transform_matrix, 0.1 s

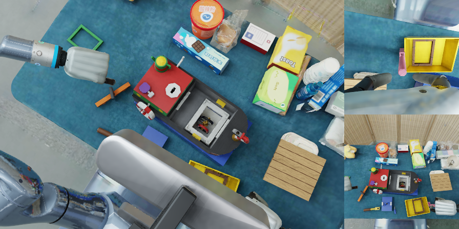R 241 -224 195, 3 1 -100, -23 97 0, 37, tips -15 99 120, -28 132 136, -31 81 85, -49 78 81, -63 79 64. L 302 332 241, -16 -6 -99, 33 -94 0, 34, tips 18 96 121, 36 127 135, 29 80 71, 47 78 67, 63 84 55. Camera 216 14 1083, 14 10 -99, 58 -82 0
right matrix: -0.972 -0.233 0.031 0.241 -0.233 0.972 0.006 -0.224 -0.032 -0.002 -0.999 0.195; gripper: 0.037; thumb: -0.015 0.099 0.120; index: -0.028 0.132 0.136; middle: -0.031 0.081 0.085; ring: -0.049 0.078 0.081; little: -0.063 0.079 0.064
left matrix: 0.931 0.328 -0.161 0.302 0.323 -0.945 -0.055 0.332 -0.170 -0.001 -0.985 0.241; gripper: 0.034; thumb: 0.018 0.096 0.121; index: 0.036 0.127 0.135; middle: 0.029 0.080 0.071; ring: 0.047 0.078 0.067; little: 0.063 0.084 0.055

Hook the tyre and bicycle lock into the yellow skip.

right matrix: -0.972 -0.233 0.032 0.241 -0.233 0.972 0.006 -0.224 -0.032 -0.001 -0.999 0.190; gripper: 0.044
left matrix: 0.930 0.328 -0.165 0.300 0.323 -0.945 -0.056 0.332 -0.174 -0.001 -0.985 0.240; gripper: 0.041; thumb: 0.017 0.097 0.121; index: 0.036 0.126 0.135
